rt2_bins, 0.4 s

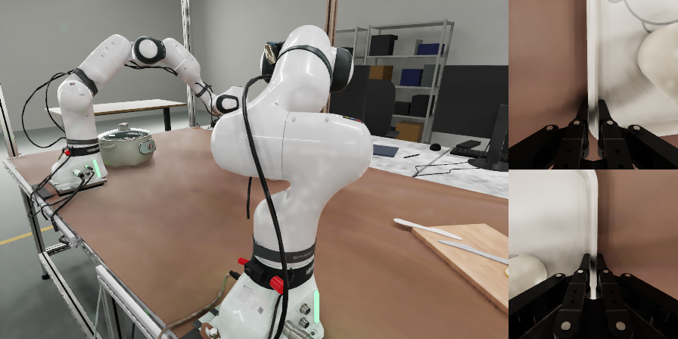R 630 -74 24, 5 16 -98, -24 -96 -17, 9. L 636 232 21, -5 -17 -99, -24 -96 17, 12. Camera -379 -819 469, 68 66 -33, 70 -72 0

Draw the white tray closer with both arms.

0 87 117 129 128 128 128 255 86 117 129 128 128 128 255
